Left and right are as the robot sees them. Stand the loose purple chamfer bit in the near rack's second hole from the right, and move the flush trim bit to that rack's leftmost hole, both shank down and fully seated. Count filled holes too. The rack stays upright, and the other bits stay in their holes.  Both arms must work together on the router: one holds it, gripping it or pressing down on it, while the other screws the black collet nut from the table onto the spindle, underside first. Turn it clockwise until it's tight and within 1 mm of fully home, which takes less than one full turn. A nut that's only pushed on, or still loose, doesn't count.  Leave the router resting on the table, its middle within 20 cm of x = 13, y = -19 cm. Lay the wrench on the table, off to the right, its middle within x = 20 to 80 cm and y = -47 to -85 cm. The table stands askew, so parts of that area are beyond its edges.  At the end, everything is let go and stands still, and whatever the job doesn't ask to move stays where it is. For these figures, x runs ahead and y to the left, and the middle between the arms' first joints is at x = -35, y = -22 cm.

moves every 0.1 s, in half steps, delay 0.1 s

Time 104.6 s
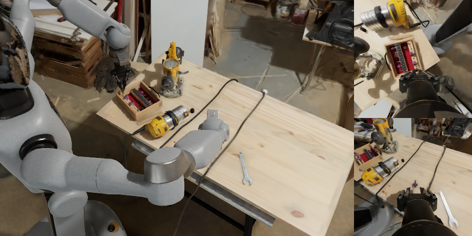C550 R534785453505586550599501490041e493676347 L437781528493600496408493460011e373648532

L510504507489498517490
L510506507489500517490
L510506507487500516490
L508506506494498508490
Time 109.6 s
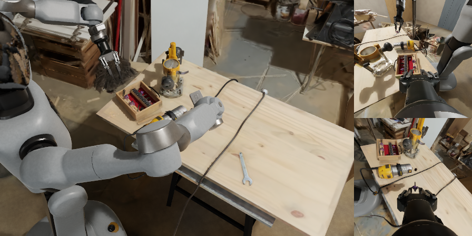C550 R525771467499586551587476542028e491663358 L432769534536572440415499447031e329679544

R438466538508416463490
R435472539508414462490
R433480538509414460490
R433482540511416461490e503504513
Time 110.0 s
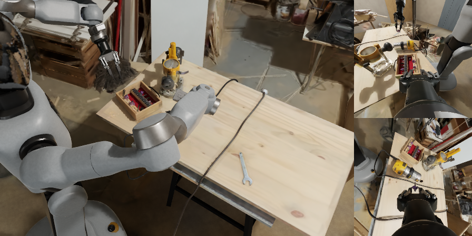C550 R514765473491585552536454581028e490660360 L432769534536572440415499447031e329679544

R431486539513416462490e508516506
R429488542516416463490
R430494540518418464490
R427496541519418463490
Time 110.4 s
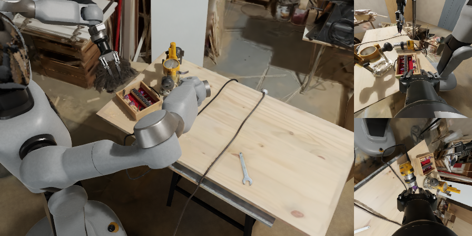C550 R502762481484583553469445578028e491662363 L432769534536572440415499447031e329679544

R426500539519418463490e518542509
R424498540521418464490e519546512
R425498540525418464490
R426500539525418464490
